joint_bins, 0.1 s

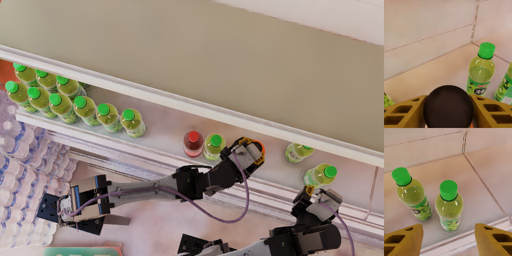R joints -60 63 55 -31 -35 -24, 239 -454 249, 82 -26 -51, -31 -95 -1, 50. L joints -65 113 85 9 -28 -9, 317 -256 231, 78 -56 -28, -58 -82 1, 39. Camera 56 -145 1495, 21 6 -98, 28 -96 0

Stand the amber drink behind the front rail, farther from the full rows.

128 128 128 128 128 128 134 128 128 128 129 128 128 0
